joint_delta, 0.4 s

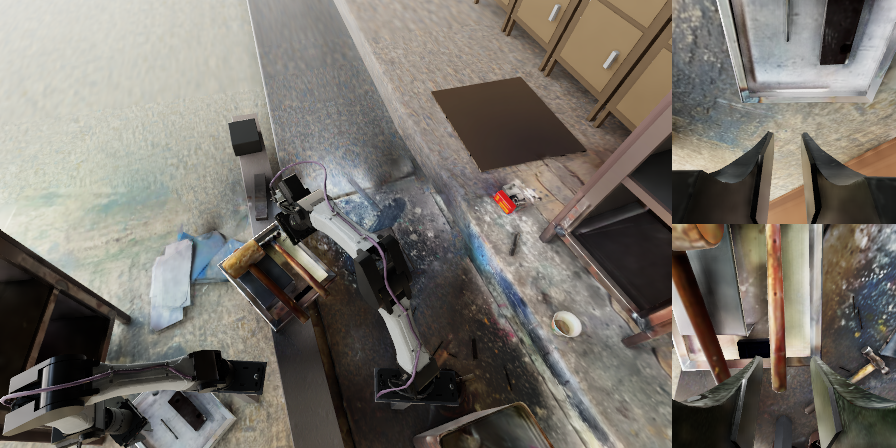R joints 40 126 111 -48 -3 -2, 381 86 477, 31 34 -89, 69 -72 -4, 39. L joints 113 134 51 -6 3 58, -129 496 213, 4 3 -100, 82 -58 1, 22. Camera -157 -48 1362, 56 2 -83, 5 -100 0

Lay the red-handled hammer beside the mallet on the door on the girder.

R494490506455496482501 L500500500500500500499
